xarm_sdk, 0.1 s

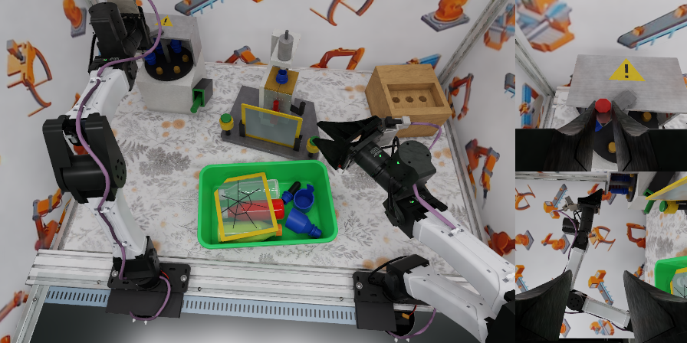R 277 -93 284, 75 66 1, 0 1 -100, 59. L 593 373 286, 99 2 -15, 2 -100 0, 16. Camera -131 35 850, 47 1 -88, 5 -100 1
right.set_servo_cartesian([277.2, -93.2, 284.3, -89.6, 0.1, -49.0])
right.set_gripper_position(531)
left.set_servo_cartesian([592.5, 373.1, 285.9, -179.4, -81.6, 0.3])
left.set_gripper_position(147)

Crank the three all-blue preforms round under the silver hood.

right.set_servo_cartesian([277.2, -93.2, 284.2, -89.7, 0.1, -49.0])
right.set_gripper_position(539)
left.set_servo_cartesian([605.6, 383.9, 279.4, -179.2, -79.0, 2.2])
left.set_gripper_position(17)
